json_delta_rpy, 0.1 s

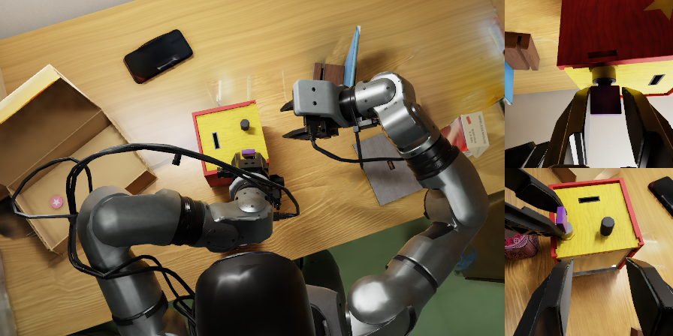R 305 -80 195, 7 78 -62, 100 -10 0, 36. L 268 -10 156, 65 -5 -76, 8 100 0, 21. Camera 97 10 942, 19 -3 -98, -15 -99 0

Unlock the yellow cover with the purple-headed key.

{"right": {"grip": 0.43}, "left": {"position": {"x": 0.0, "y": -0.1, "z": 0.0}, "rotation": {"roll": 0.0, "pitch": -0.1, "yaw": 3.5}, "grip": 0.00}}
